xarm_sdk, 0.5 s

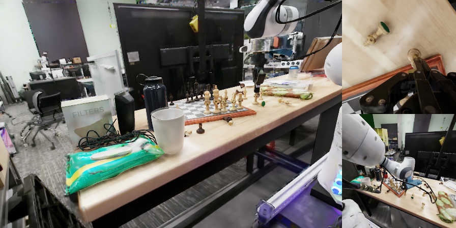R 377 -155 101, 1 0 -100, -72 70 -1, 7. Camera -70 582 273, 82 -48 -31, -53 -84 -9
arm.set_servo_cartesian([376.7, -154.5, 101.5, -179.3, 0.5, -134.3])
arm.set_gripper_position(68)

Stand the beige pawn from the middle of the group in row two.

arm.set_servo_cartesian([373.4, -154.0, 115.7, -179.8, 0.0, -134.6])
arm.set_gripper_position(0)
